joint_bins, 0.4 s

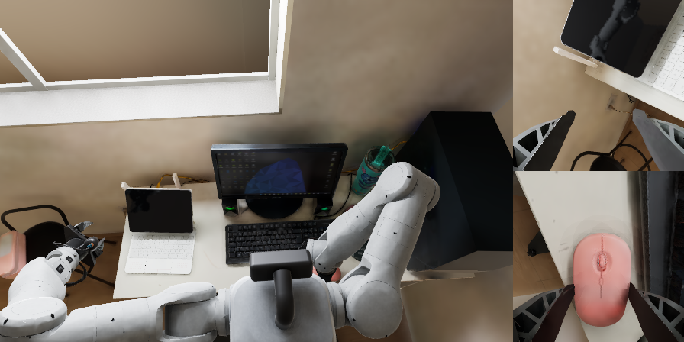R joints 21 -61 -71 -141 106 39 -35, 142 -212 20, -5 -22 -98, 97 -24 0, 58. L joints 75 33 -15 -95 -35 -32 -1, 294 592 177, 70 -5 -71, -67 -38 -64, 70. Camera -48 47 1176, 48 -2 -88, -5 -100 -1

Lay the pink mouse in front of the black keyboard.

129 127 130 128 130 130 129 235 128 128 128 128 128 128 128 218
